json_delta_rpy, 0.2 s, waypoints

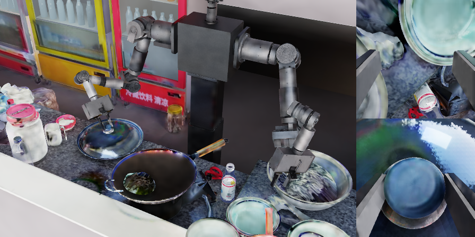R 324 -437 112, 22 58 -78, 93 -36 -1, 40. L 514 542 284, 21 -22 -95, 68 -67 30, 51. Camera 1718 737 1381, -73 -39 -56, -47 88 0

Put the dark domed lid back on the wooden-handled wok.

{"right": {"position": {"x": 17.3, "y": 15.1, "z": 45.8}, "rotation": {"roll": 0.0, "pitch": 0.1, "yaw": -6.0}, "grip": 0.25}, "left": {"position": {"x": -0.1, "y": 0.0, "z": -0.9}, "rotation": {"roll": 0.0, "pitch": -0.2, "yaw": 0.2}, "grip": 0.65}}
